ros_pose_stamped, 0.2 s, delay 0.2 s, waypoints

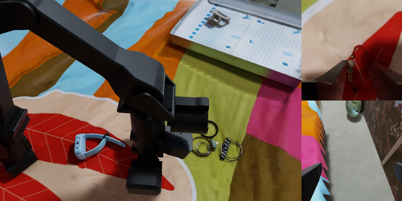R 357 -470 294, 76 2 -65, 3 -100 0, 86. L 177 228 34, 1 -1 -100, -81 -59 0, 26. Camera -42 31 549, 52 45 -72, 66 -75 0
right_pose: {position: {x: 0.3566, y: -0.4697, z: 0.2935}, orientation: {x: -0.907, y: -0.014, z: -0.421, w: 0.007}}
right_gripper: {position: 0.0860}
left_pose: {position: {x: 0.1768, y: 0.2277, z: 0.0344}, orientation: {x: 0.892, y: -0.453, z: 0.007, w: 0.003}}
left_gripper: {position: 0.0261}

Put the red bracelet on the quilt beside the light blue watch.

right_pose: {position: {x: 0.3566, y: -0.4697, z: 0.2934}, orientation: {x: -0.907, y: -0.014, z: -0.421, w: 0.007}}
left_pose: {position: {x: 0.1768, y: 0.2277, z: 0.0444}, orientation: {x: 0.891, y: -0.453, z: 0.007, w: 0.003}}
left_gripper: {position: 0.0233}
